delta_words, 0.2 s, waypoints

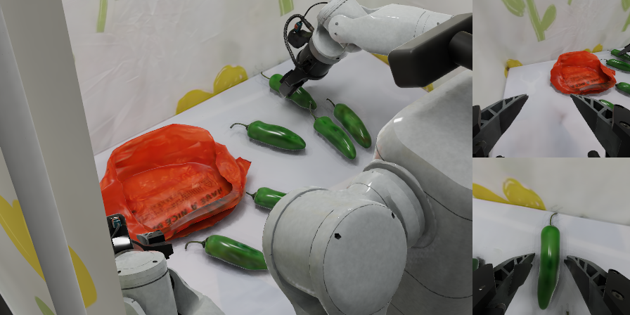R 130 1002 1195, -34 88 32, 69 0 72, 57. L -193 894 677, -30 58 76, 93 2 36, 79. Camera 1035, 0 71 70, 100 0 0

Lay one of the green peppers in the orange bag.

R left 2 down 7 away 1 tipaway 0 close 8
